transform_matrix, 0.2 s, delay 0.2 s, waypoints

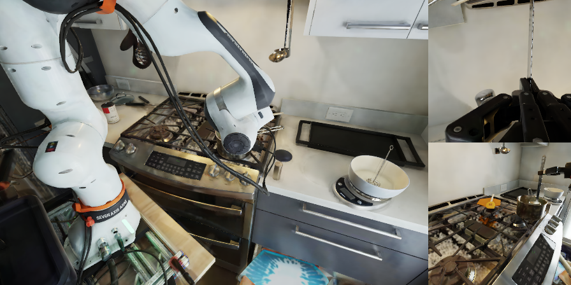R 560 -110 290, 86 49 -16, -45 87 20, 3. Camera -65 -522 661, 57 56 -60, 68 -73 -3
matrix: -0.237 -0.454 0.859 0.560 0.096 0.869 0.486 -0.110 -0.967 0.197 -0.162 0.290; gripper: 0.003

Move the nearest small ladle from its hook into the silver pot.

matrix: -0.202 -0.441 0.875 0.570 0.085 0.882 0.464 -0.119 -0.976 0.168 -0.141 0.239; gripper: 0.000
